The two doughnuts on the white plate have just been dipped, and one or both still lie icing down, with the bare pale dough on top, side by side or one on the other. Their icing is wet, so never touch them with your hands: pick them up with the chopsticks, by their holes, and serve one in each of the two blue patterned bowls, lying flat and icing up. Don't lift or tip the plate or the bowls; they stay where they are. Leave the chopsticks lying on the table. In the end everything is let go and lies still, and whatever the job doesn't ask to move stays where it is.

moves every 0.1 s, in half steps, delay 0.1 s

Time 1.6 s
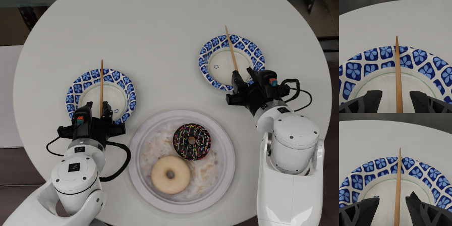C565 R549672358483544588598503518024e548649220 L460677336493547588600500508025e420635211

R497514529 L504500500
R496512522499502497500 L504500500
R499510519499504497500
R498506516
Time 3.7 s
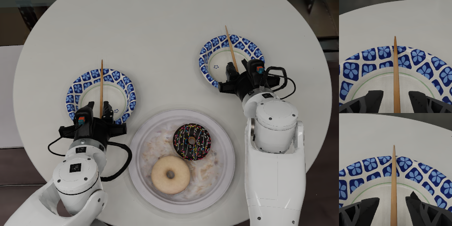C565 R548679366488545588599500513024e547648228 L460679336493546588600500508021e421636212

R506536496498502499495 L500536500
R503520499500502500478 L499522497497500501479
R501510498500500500480 L499508497497500501479
R500500500500500500494 L498500499500500500493
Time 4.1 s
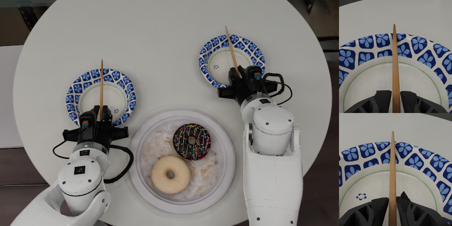C565 R549683366489546588599500513005e547648228 L461683336493547588600500507005e422636212

hold
hold
hold
R500484500 L498486499
R500468500 L498472499
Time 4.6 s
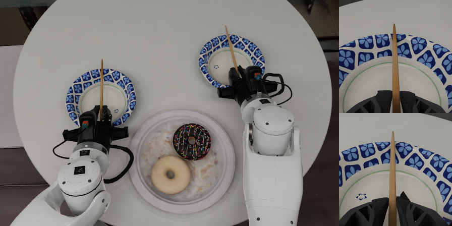C565 R549683366489546588599500513005e548649227 L461683336494548588600500507005e421635211

R503456477499490497496 L500456485499506502496
R505454455497480497496 L503450467497514503496
R515464441496476494496 L507458451494522504496
R511472435495472491496 L512468442494526504496
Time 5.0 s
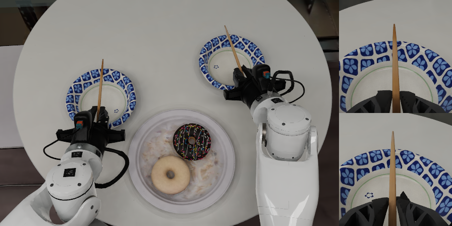C565 R550674358479549585597499525005e554649223 L462675330501550586600502497005e415631208

R508482447494478493496 L508478454495520502496
R507480449494476493496 L508478454492522503496
R507478438494470493496 L509472445491528505496
R512484455496480494496 L505476461497520503496
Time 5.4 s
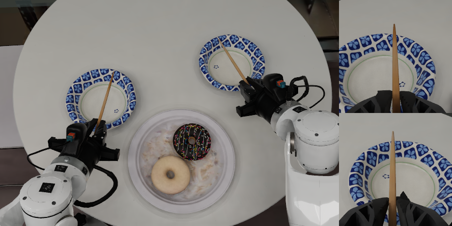C565 R550671347467553578591496541005e566649218 L464671320513555582598504482005e406623203

R508484454494478493496 L508478458495520502496
R502476441492468493496 L513474445491528505496
R511482461497480492496 L507478466496518505496
R507484462496480494496 L509478467494520504496
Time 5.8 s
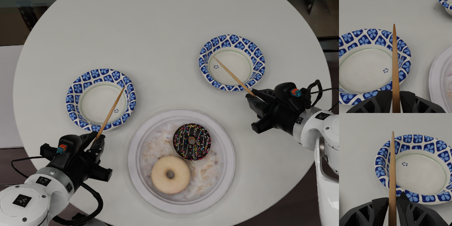C565 R552667336456559568581494558005e581646214 L466666310525559576593506465005e398610199

R499478444492468493496 L516474448490530504496
R505470439492466488496 L514462449493532506496
R500472442491464490496 L518464449493532506496
R494474444492464493496 L519466452491532507496
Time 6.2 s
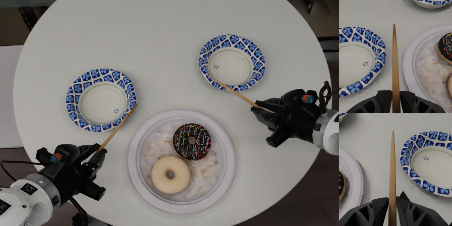C565 R551662324444566551563494577005e593640214 L470661298540566564582505444005e393599198

R496474447493464491496 L520466454491532507496
R491474447491464490496 L523464460491532505496
R489476452493468491496 L522468466493530506496
R491482473498480495496e551454512 L514476482499518504496
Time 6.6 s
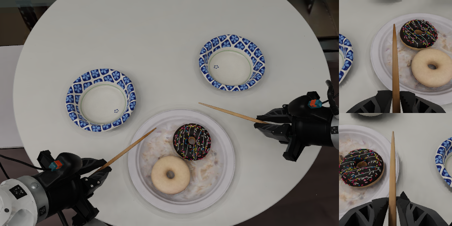C565 R550657312438572531541497591005e605633217 L475655288550572547567503426005e391591198

R489486478497482497496e552450514 L512482486497516503496
R491492473494480493496 L514484482494518504496
R490492477496484494496 L515480489499514502496
R491490484497488497496 L512484492499512502496
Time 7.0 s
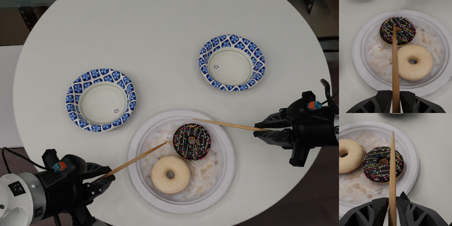C565 R548655308437574522531498595005e613625220 L477652285553575540559501419005e391591199

R491492486498490499496e534458512 L510490491497510501496
R493492491499490497496e536452512 L508490497500506500496
R497500486498490495496 L507492494499506502496
R494496489498492499496 L509492493499508502496
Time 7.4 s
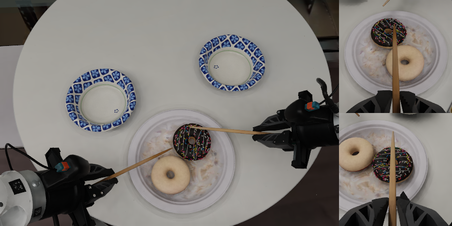C565 R546653305437576516523499597005e618618222 L479650282555576535553501415005e391592200

R494492489498492499496e519470512 L511492494500508500496
R493492491499492497496e523464513 L509494495498506499496
R499500493 L505496498
hold
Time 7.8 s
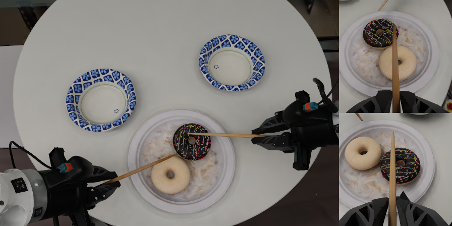C565 R545652303437577512519500598005e621614224 L480649281556577531549500413005e391593201

hold
hold
R503502499500496496496 L500498500497500507496
R507504499500492489496 L501498498492500514496
R513506501499488480496 L509492499489502522496
